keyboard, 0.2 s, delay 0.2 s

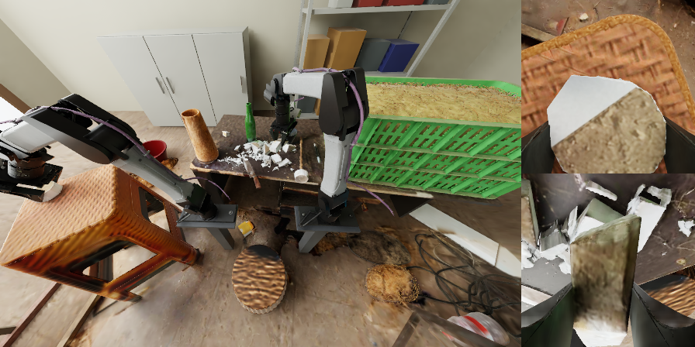R 77 426 553, 13 98 14, 80 -3 -60, 35. L -756 398 278, -73 66 -17, -24 -1 97, 68. Camera 547, -2 76 65, 100 3 0

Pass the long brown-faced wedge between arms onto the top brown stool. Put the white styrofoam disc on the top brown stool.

R> x4 L> x5
